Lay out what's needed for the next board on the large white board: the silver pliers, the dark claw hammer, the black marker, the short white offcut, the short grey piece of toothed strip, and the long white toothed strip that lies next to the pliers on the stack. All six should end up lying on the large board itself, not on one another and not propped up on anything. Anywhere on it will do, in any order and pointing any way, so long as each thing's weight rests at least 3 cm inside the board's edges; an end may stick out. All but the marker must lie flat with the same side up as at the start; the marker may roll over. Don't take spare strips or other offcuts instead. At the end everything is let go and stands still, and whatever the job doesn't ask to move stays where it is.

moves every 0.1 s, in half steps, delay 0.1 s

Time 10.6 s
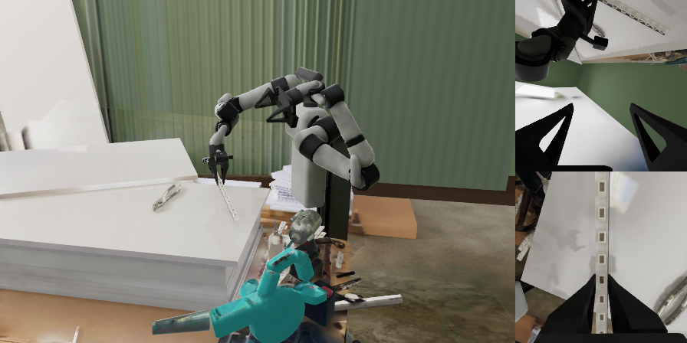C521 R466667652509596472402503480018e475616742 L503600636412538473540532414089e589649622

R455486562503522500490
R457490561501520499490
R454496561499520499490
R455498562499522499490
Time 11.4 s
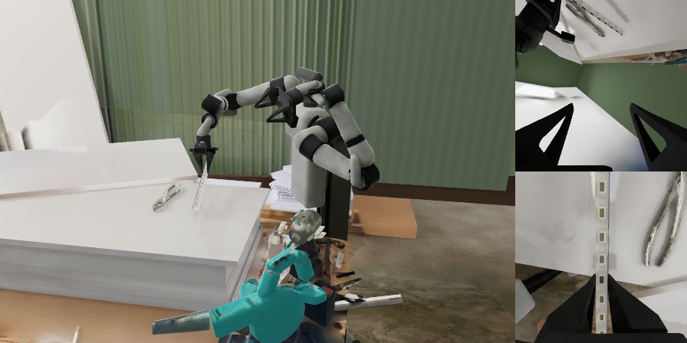C521 R449666676502596473400504507018e474616761 L503600636412538473540532414089e589649622

R452490557493518502490
R454498561494518500490e510486552
R451498561496520502490e514478550
R447492562496522504490
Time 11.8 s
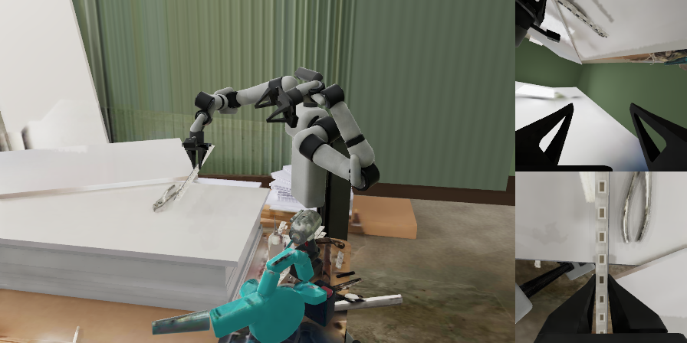C521 R442666686499595470402505517018e475616769 L503600636412538473540532414089e589649622

R448490561495522503490
R450490559495522503490
R454496561496520502490e519476539
R457498561496522502490e520470537
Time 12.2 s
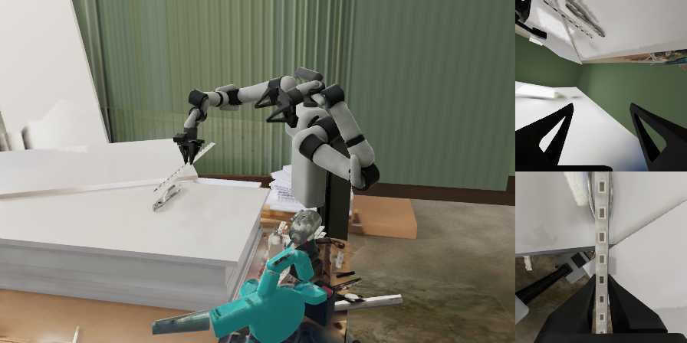C521 R433666699494595469405505532018e478613778 L503600636412538473540532414089e589649622

R451494566499524504490
R450488565497524506490
R454488561497524503490
R455492565497526503490
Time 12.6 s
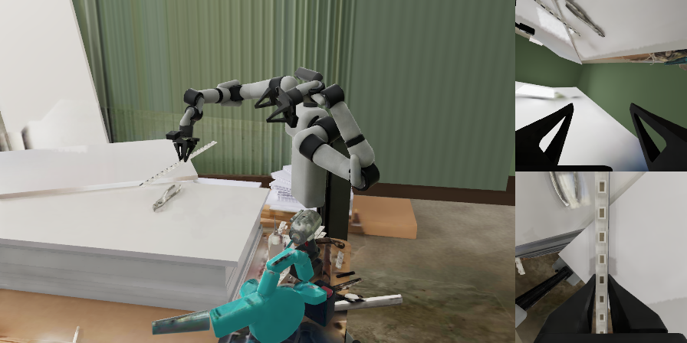C521 R424665712487595471411503546018e481610784 L503600636412538473540532414089e589649622

R458498567499526501490e517480520
R460496566499526501490e517476517
R456488568500526503490
R455480562497526506490
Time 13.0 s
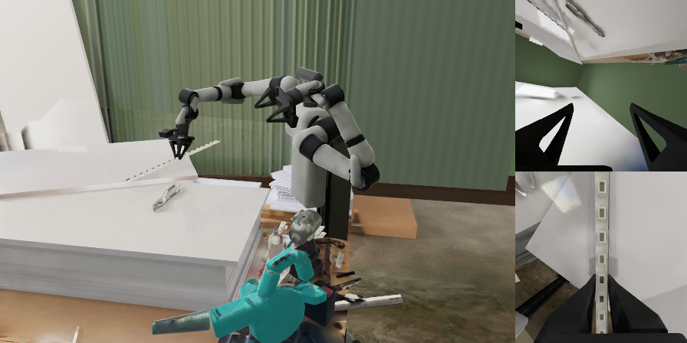C521 R418667725484595474421503561018e483608788 L503600636412538473540532414089e589649622

R455480562497526506490
R457482563499526504490
R458482565499526504490
R461484565497526503490
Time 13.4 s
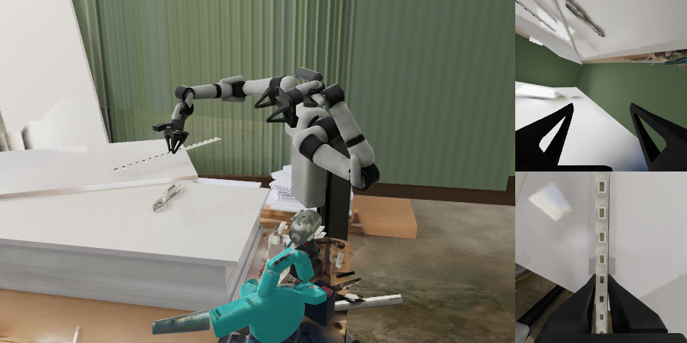C521 R411665736478595477431501572018e485607790 L503600636412538473540532414089e589649622

R460486566497526503490e507486504
R458492567499526504490e506488503
R462492560499522504490
R474490535497514506490
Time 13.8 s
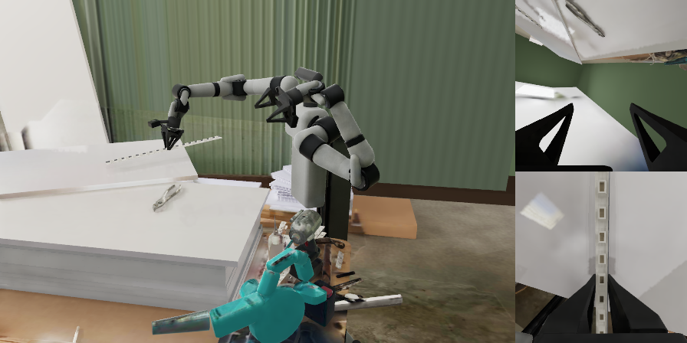C521 R405665750475595482444501583018e486606790 L503600636412538473540532414089e589649622

R477500525497512506490
R479512521497510503490
R480516522497510503490
R485512516497508503490
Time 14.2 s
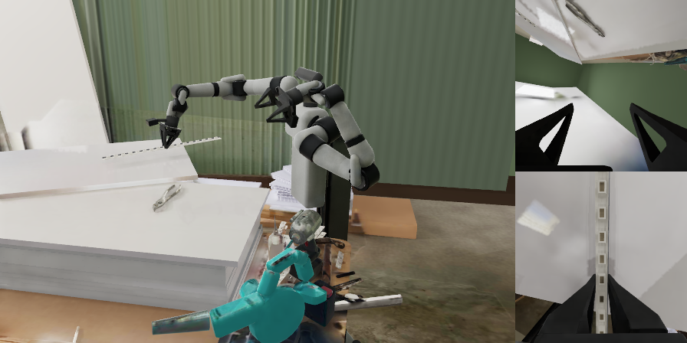C521 R401667757472595484452500588018e486606791 L503600636412538473540532414089e589649622

R489508503
R492508500e500496494
R492510500e501494496
R496510499
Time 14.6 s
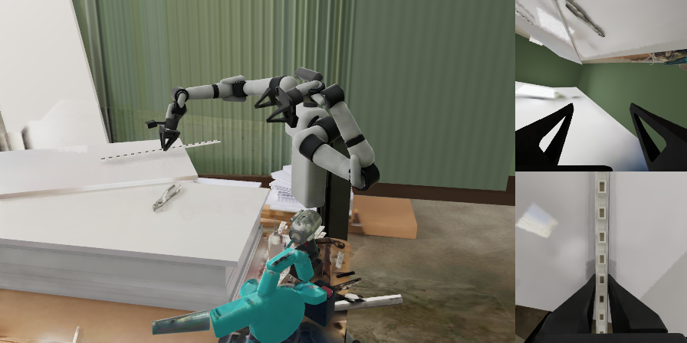C521 R400671759472595486454499589018e486607791 L503600636412538473540532414089e589649622

R492502491
R494504489
R495506490
R495502493497500503519
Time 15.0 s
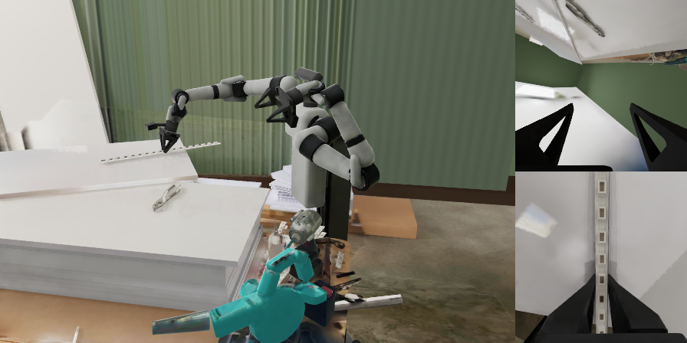C521 R399672759470594485454500589018e486607791 L503600636412538473540532414089e589649622

R495500493499500501519
R495496493499500501517
R496496496
R496496496
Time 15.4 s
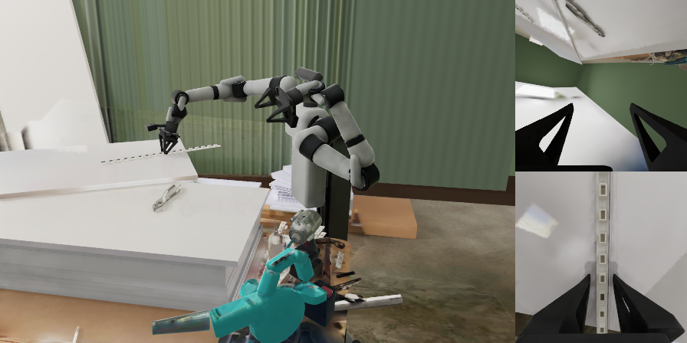C521 R399672758470594484453500589036e486607791 L503600636412538473540532414089e589649622

R496496496
R497496497
hold
R498498496
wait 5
R500472497
R500444492499498499500
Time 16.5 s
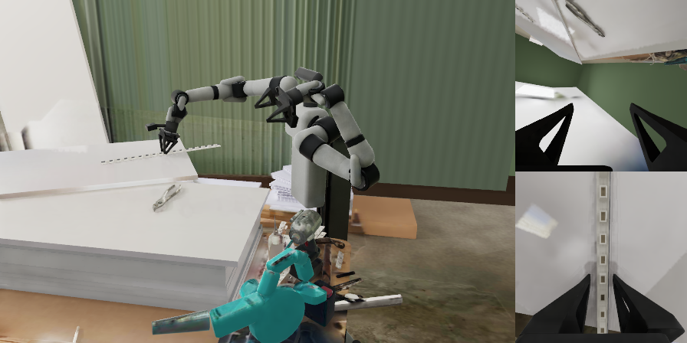C521 R399672757470594484454500589036e485607790 L503600636412538473540532414089e589649622

R501440469497490500500
R498446448496484502500
R506476433497480500514
R506494427497478497514
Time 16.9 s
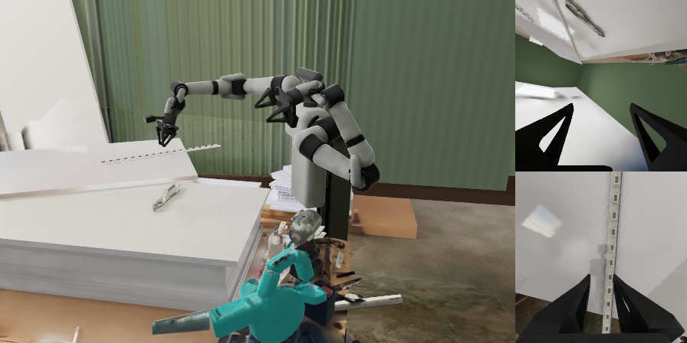C521 R399662751470593480448502585038e485604788 L503600636412538473540532414089e589649622

R506502427497478497508
R506504427497478497500
R505506429496480499500
R505504429497480500500
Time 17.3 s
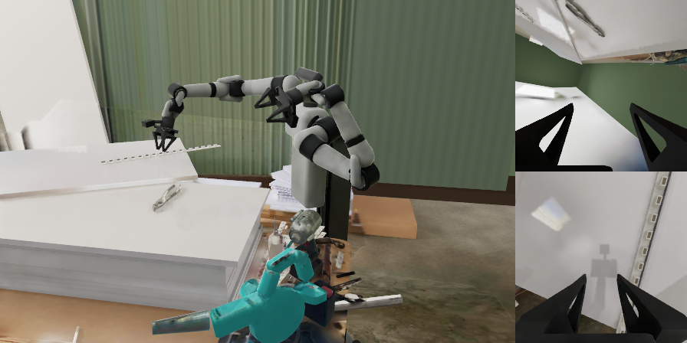C521 R400664734476593473434506575049e481606782 L503600636412538473540532414089e589649622

R505504429499480499500
R505504429499480499500
R504502426499482499500
R507506426500482497500
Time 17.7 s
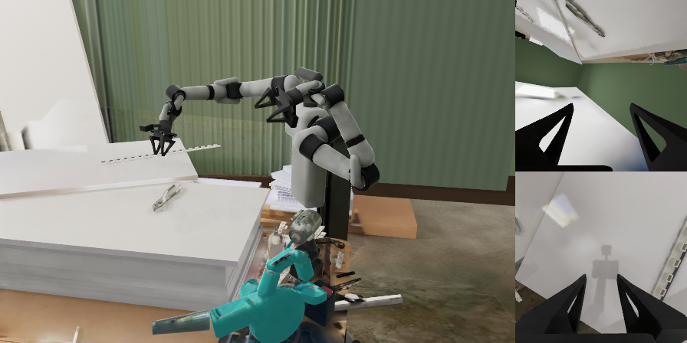C521 R401664722480593468426507567049e479607776 L503600636412538473540532414089e589649622

R509504427500482497500
R509500427499482499500
R509496430500484500500
R510496429501486499500
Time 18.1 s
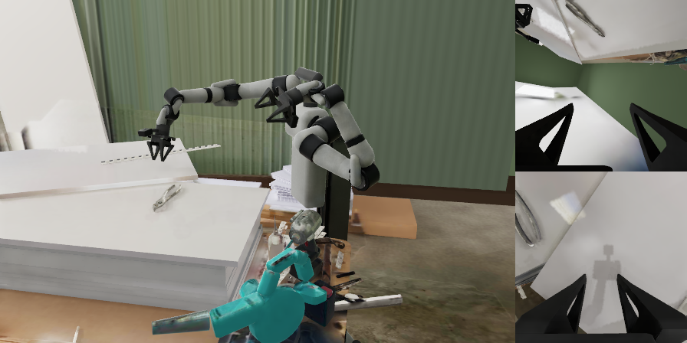C521 R402665706486592465419510557049e476607765 L503600636412538473540532414089e589649622

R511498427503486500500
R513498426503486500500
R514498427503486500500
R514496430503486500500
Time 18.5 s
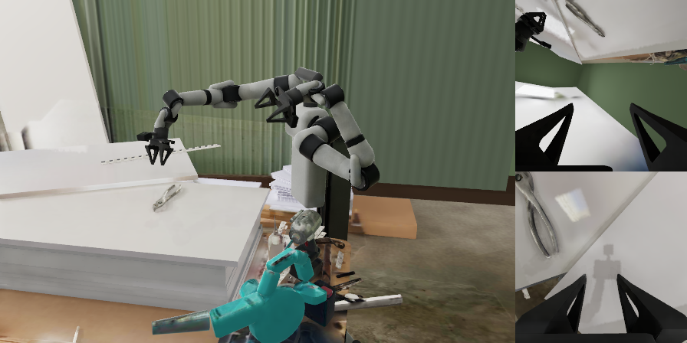C521 R404665692490593464414510550049e476607754 L503600636412538473540532414089e589649622

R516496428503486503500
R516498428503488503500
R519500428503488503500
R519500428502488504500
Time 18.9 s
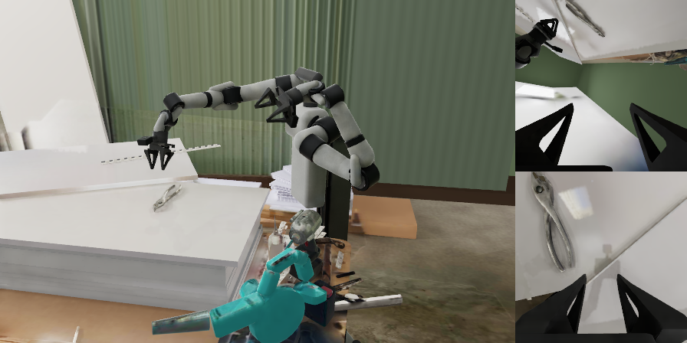C521 R407665678491593465410508544049e477606743 L503600636412538473540532414089e589649622

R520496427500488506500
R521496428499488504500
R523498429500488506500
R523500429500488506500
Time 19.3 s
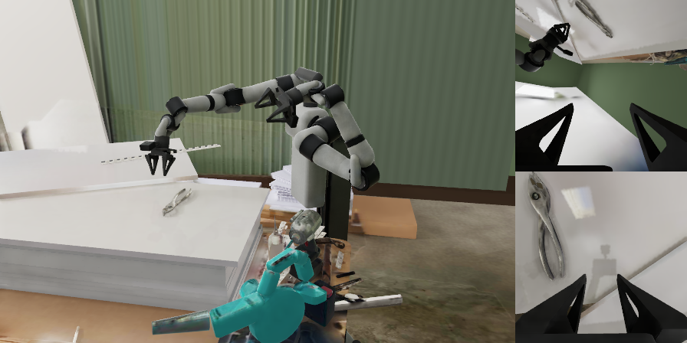C521 R411665665491593464407505537049e479606732 L503600636412538473540532414089e589649622

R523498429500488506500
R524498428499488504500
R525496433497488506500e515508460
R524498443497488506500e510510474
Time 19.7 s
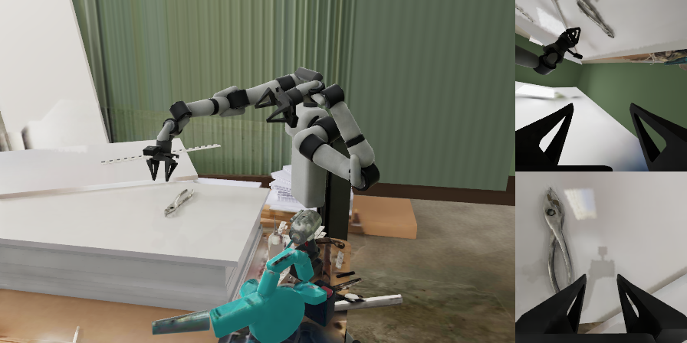C521 R414665651490592462404501529049e483607723 L503600636412538473540532414089e589649622

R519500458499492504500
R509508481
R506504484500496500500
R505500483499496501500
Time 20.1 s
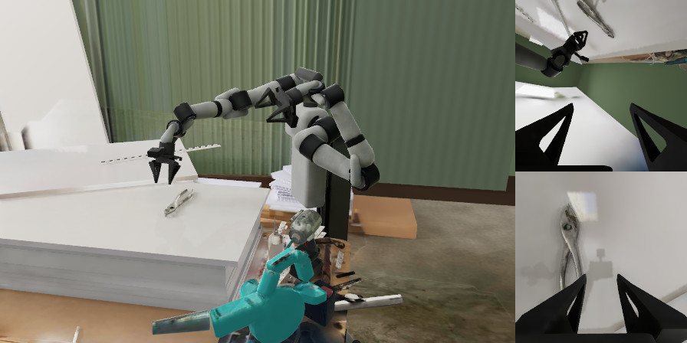C521 R417664644489591461403499525049e485607719 L503600636412538473540532414089e589649622

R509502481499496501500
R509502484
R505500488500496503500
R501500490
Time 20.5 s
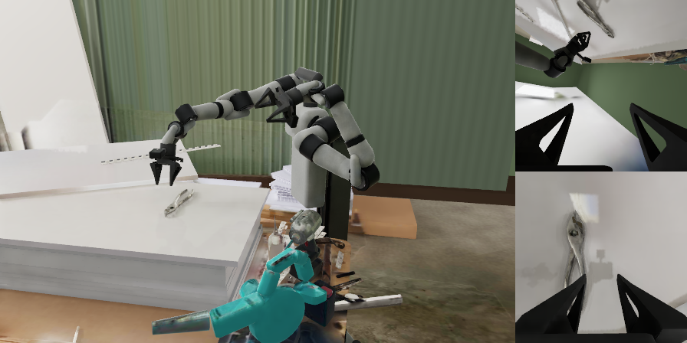C521 R419665641490591459403500523049e486607717 L503600636412538473540532414089e589649622

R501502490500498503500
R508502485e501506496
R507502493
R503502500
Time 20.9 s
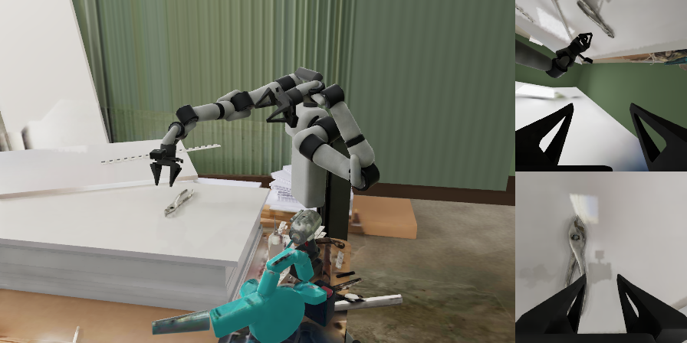C521 R420664638489590458402498521049e486608715 L503600636412538473540532414089e589649622

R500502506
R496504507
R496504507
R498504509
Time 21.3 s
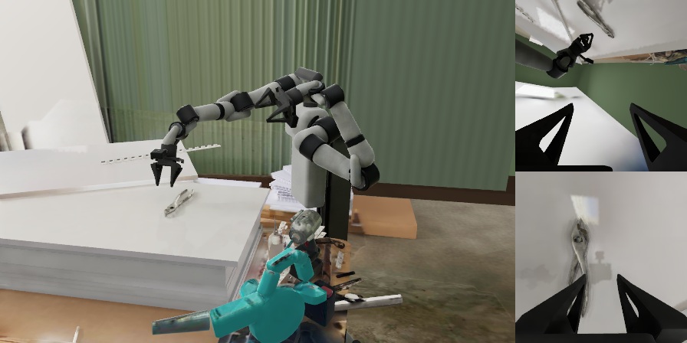C521 R419664638489590458402498521049e486608715 L503600636412538473540532414089e589649622

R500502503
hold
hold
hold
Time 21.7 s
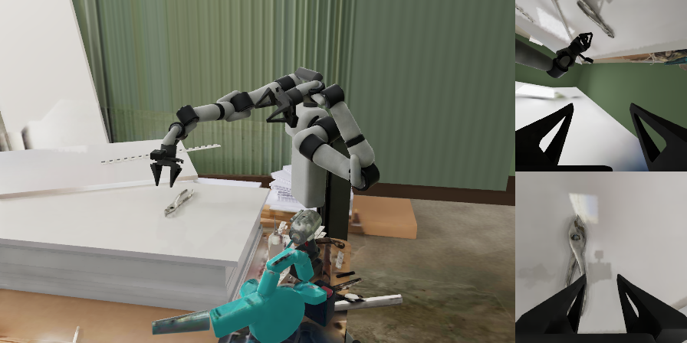C521 R419665639489591459402497522049e486608715 L503600636412538473540532414089e589649622

hold
R520508483
R538516467500502500500
R549524458501504501500
R546526461
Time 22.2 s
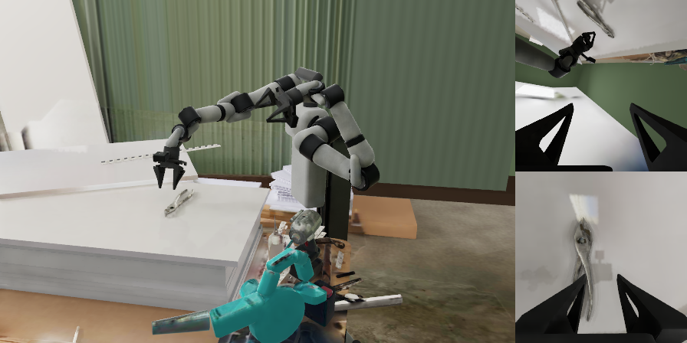C521 R424667634488590459403498524049e487610714 L503600636412538473540532414089e589649622

R534520474e498522496
R522524485500502500500e496524499
R514528491
R512530492
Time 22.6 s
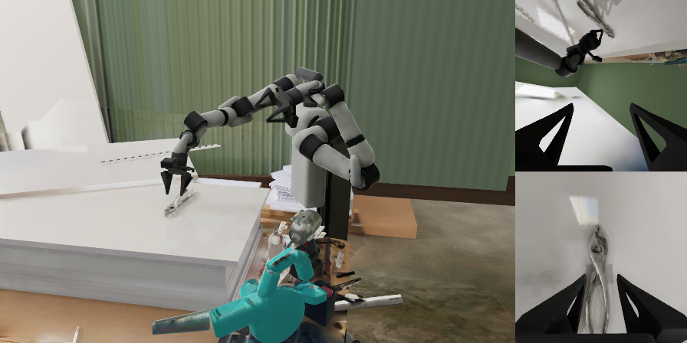C521 R429671630487590458403498525049e487614713 L503600636412538473540532414089e589649622

R511520494
R508514494
R500516500
R500520500
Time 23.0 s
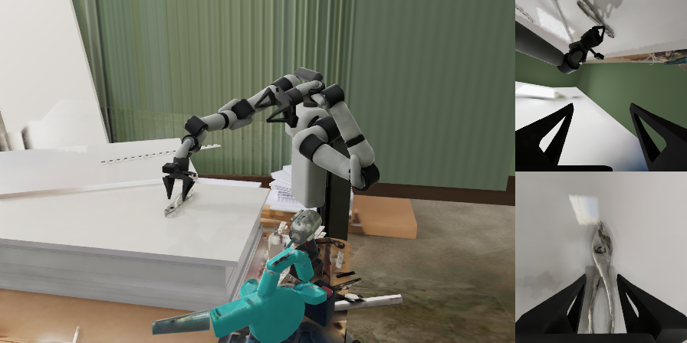C521 R431674629488590459403498525049e487615713 L503600636412538473540532414089e589649622

R500514500
R499512499
R497514500
R499512499
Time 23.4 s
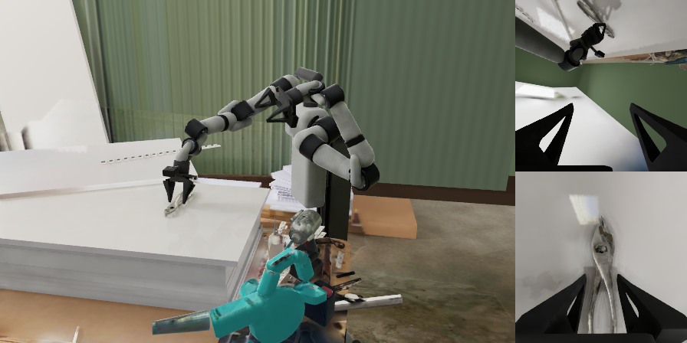C521 R431677629488590459403499525049e487617713 L503600636412538473540532414089e589649622

R500512500
R497508500500500503460
R497504500501500501460
R499500499501500501465
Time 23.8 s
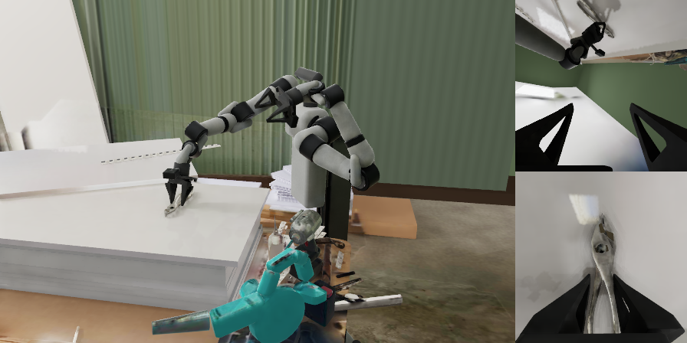C521 R431678629488590459403498525027e486618712 L503600636412538473540532414089e589649622

R499502501501500501474e497506503
R499502501500500500474e495508506
R500502500500500500474
R497500503
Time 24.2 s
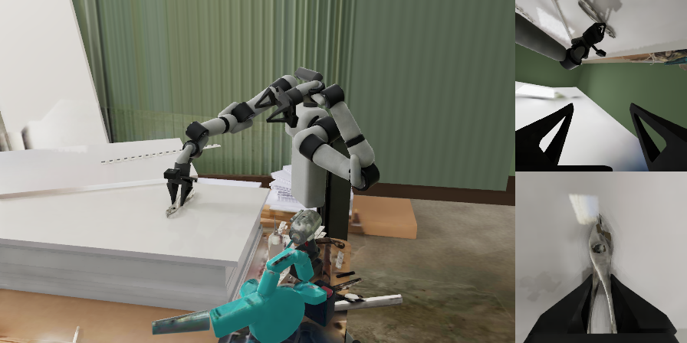C521 R432678628488590459403498524027e487618712 L503600636412538473540532414089e589649622

R497502503
hold
hold
hold
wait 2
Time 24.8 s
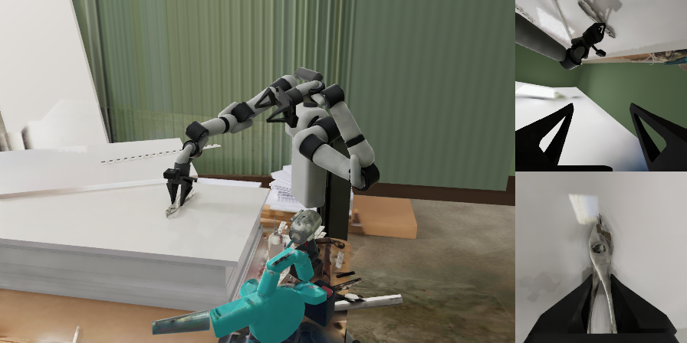C521 R431678628487590459403498524027e487618712 L503600636412538473540532414089e589649622

R500482503
R500464503
R492446515
R487428521497500500490
R475440540499502501490
